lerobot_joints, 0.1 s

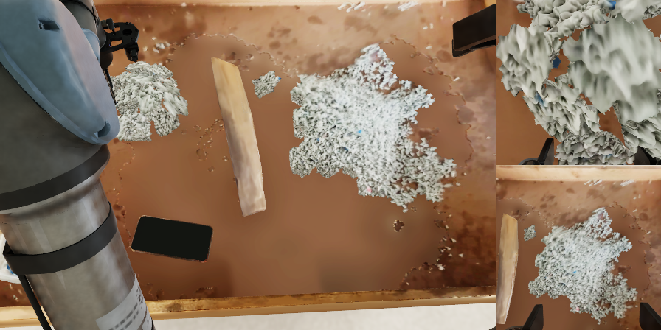R joints -71 -54 -112 -77 81 15, 380 -307 433, 49 0 -87, 1 -100 1, 88. L joints -77 -125 -95 -50 90 87, 658 261 11, 0 1 -100, -97 -26 0, 73. Camera 67 6 767, 46 -6 -89, -7 -100 3
{"right_j1.pos": -71.2, "right_j2.pos": -53.8, "right_j3.pos": -111.8, "right_j4.pos": -76.6, "right_j5.pos": 81.0, "right_j6.pos": 15.1, "right_grip.pos": 100, "left_j1.pos": -77.3, "left_j2.pos": -124.8, "left_j3.pos": -94.8, "left_j4.pos": -50.2, "left_j5.pos": 90.3, "left_j6.pos": 87.0, "left_grip.pos": 83}

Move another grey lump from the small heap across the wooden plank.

{"right_j1.pos": -71.2, "right_j2.pos": -53.8, "right_j3.pos": -111.8, "right_j4.pos": -76.6, "right_j5.pos": 81.0, "right_j6.pos": 15.1, "right_grip.pos": 100, "left_j1.pos": -77.3, "left_j2.pos": -124.9, "left_j3.pos": -94.8, "left_j4.pos": -50.2, "left_j5.pos": 90.3, "left_j6.pos": 87.0, "left_grip.pos": 78}
